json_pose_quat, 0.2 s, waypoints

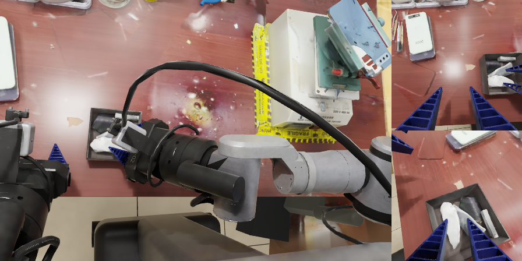R 231 166 46, 29 64 -71, 91 -41 -1, 34. L 214 299 113, 64 -6 -77, -9 -100 0, 49. Camera 154 199 710, 14 -29 -95, -4 -96 28
{"right": {"position": [0.231, 0.166, 0.046], "rotation": [0.208, -0.778, -0.499, -0.319], "gripper": 0.034}, "left": {"position": [0.214, 0.299, 0.113], "rotation": [0.016, 0.939, -0.044, 0.341], "gripper": 0.049}}

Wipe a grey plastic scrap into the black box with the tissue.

{"right": {"position": [0.232, 0.159, 0.093], "rotation": [0.210, -0.777, -0.500, -0.321], "gripper": 0.036}, "left": {"position": [0.213, 0.299, 0.113], "rotation": [0.017, 0.939, -0.040, 0.340], "gripper": 0.050}}
